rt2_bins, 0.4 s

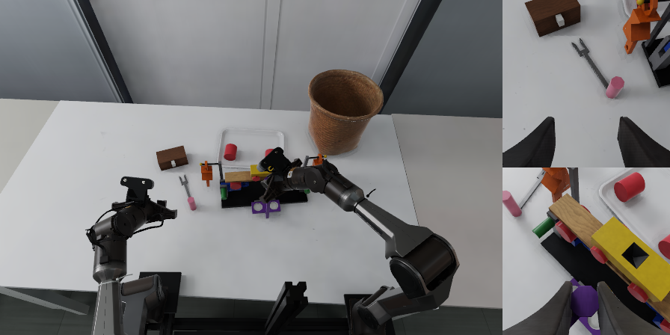R 312 -9 198, 38 51 -78, 81 -59 1, 20. L 220 301 194, 67 -6 -74, -8 -100 0, 49. Camera -141 24 937, 56 2 -83, 6 -100 2

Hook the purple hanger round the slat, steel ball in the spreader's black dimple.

0 128 128 128 127 127 129 255 128 128 128 128 128 128 129
